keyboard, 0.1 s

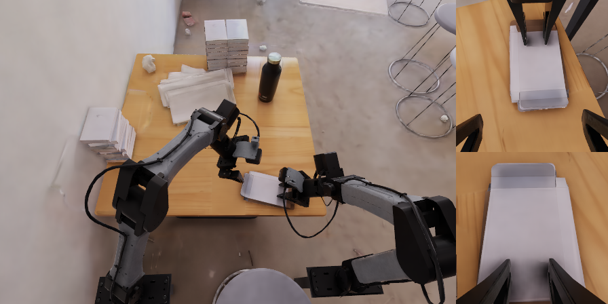R 194 792 291, -68 71 18, 25 -1 97, 38. L 61 710 344, 55 81 -17, -27 -2 -96, 97. Camera 818, 1 87 49, 100 -1 0

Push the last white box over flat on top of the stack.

R> r1 w1 x1
